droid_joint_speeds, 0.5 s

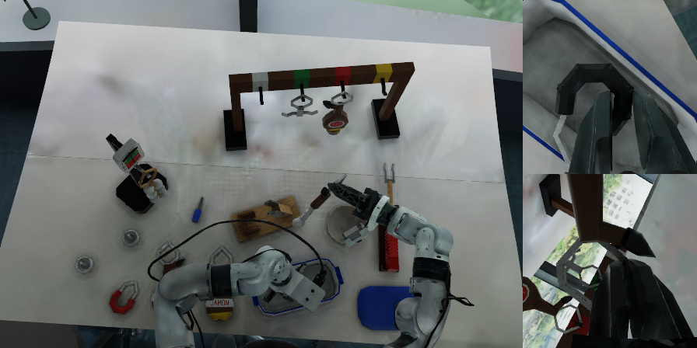R joints -75 -53 40 55 -74 -63 -37, 415 -109 216, 51 84 -18, -31 38 87, 5. L joints -80 29 -70 -8 -16 45 -68, 215 -47 57, -23 -35 -91, -83 55 0, 14. Camera 73 27 1132, 37 1 -93, 6 -100 1

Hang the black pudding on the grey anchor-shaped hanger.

[0.00, 0.00, 0.00, 0.00, 0.00, 0.00, 0.00, 1.00, -0.04, 0.02, 0.03, -0.03, -0.02, 0.04, -0.03, 1.00]
